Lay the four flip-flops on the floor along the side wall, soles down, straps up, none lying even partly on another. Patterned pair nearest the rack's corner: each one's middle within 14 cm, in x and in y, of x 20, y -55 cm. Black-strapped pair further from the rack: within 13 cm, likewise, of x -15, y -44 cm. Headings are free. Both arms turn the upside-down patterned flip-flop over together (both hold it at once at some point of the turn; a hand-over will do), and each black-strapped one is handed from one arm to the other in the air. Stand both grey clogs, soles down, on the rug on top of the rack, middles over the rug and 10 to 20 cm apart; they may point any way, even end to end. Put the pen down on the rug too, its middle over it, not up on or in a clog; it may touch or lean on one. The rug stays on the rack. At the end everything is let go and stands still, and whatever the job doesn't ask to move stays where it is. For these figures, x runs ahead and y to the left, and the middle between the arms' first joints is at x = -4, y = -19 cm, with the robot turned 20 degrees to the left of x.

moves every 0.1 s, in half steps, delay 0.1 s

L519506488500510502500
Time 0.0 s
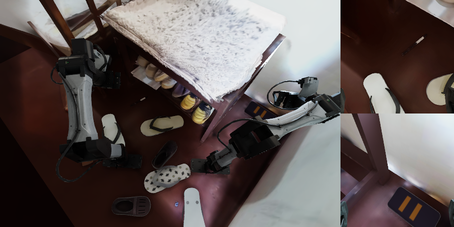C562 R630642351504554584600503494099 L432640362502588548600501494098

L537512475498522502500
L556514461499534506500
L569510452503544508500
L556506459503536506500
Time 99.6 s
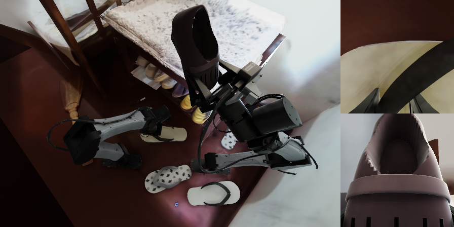C562 R516566317439459568575500567074 L478704329499599515599503489030

R504494554478512503490 L554480461489536489490
R508498553478512505490 L557476457485538490490
R515510561476516499490 L561474453483538490490
R514510555480514498490 L557478457483534490490
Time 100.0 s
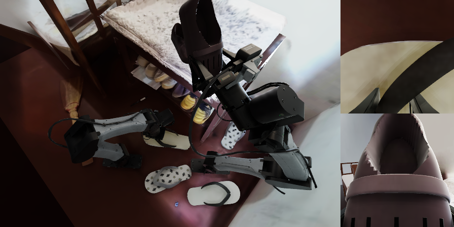C562 R519565326446468578582504558074 L483704324503599511597500474030

R520514552480514500490 L553476452483534492490
R528522553478516499490 L550472446481536494490
R528522547480514498490 L547470450483532492490
R530522547480514498490 L544470447483532492490
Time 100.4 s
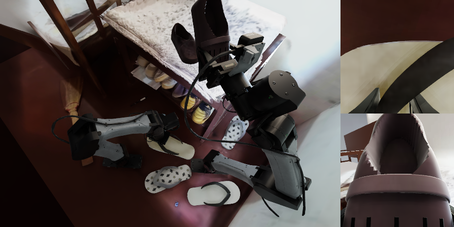C562 R527569336459483590590507542074 L489701316505600503590496456030

R534528550477516495490 L539468441483534492490
R532526547481516494490 L536472445485530494490
R534528548481516494490 L534472444485530492490
R542534551477518493490 L529470440485530492490
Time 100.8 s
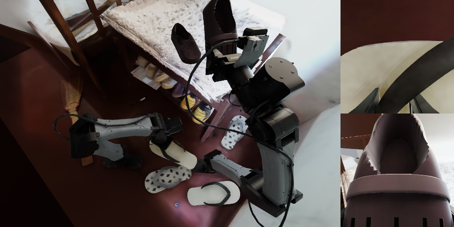C562 R535573343470495595595508530074 L492698309507600497582493444030

R540528548479516492490 L528472444485528492490
R540528550479516492490 L525470443485528490490
R546532551477516491490 L523468439484530488490
R546530547479516490490 L519466441486528487490
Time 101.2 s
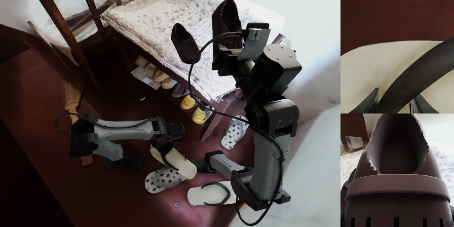C562 R543579350481510598598508518074 L494697301506599492574490434030

R543534553477514489490 L517462442486528486490
R543538557472512485490 L515462438484530486490
R540532552476510485490 L515464442484528488490
R525542556474508485490 L511464440484530486490
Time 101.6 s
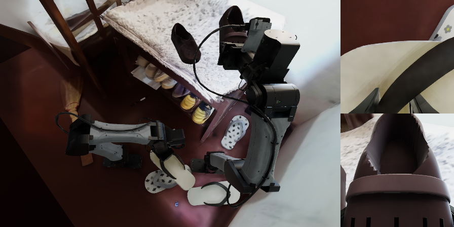C562 R551585358491527596599507508074 L494695294507599487564486425030

R511556559470506485490 L509460437484532486490
R507540545478504486490 L508462445484526486490
R509540539482504488490 L503464441482530488490
R508542531482504488490 L500464436480534488490
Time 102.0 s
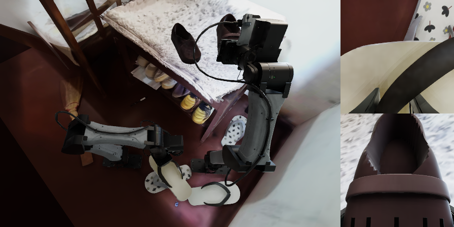C562 R552593366493541591600506505074 L493693288508598483555482418030

R507538525485504490490 L493464426478540486490
R507536525485504490490 L491464425478542486490
R506522517491502489490 L487466425477544489490
R507512511495502491490 L481470426477544493490
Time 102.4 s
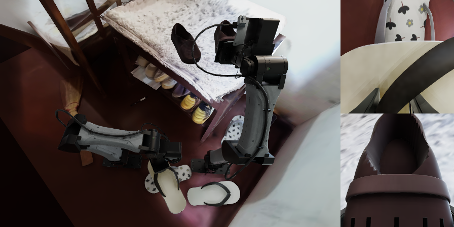C562 R552599369493550586600505505074 L491691279509597476537474411030

R507510511497502490525 L479472428477544493490
R505510511497502490525 L478472430475546493490
R505510511497502490520 L476472432475546495490
R507510511497502490500 L472472433473546495490
